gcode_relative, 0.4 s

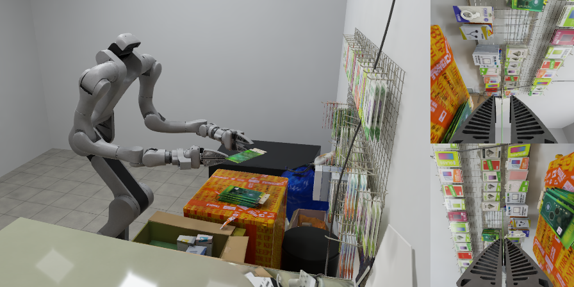R 537 -91 180, 94 33 0, 0 0 -100, 4. L 606 81 179, 84 -54 0, 0 1 100, 29. Camera 1057 -1673 855, -32 88 -34, 94 34 0

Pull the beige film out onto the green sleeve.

T1 G91 G1 X0.0 Y0.0 Z0.0 A0.0 B0.0 C0.0 S0.0
T2 G91 G1 X13.6 Y-8.6 Z-0.3 A0.0 B0.0 C0.0 S29.0
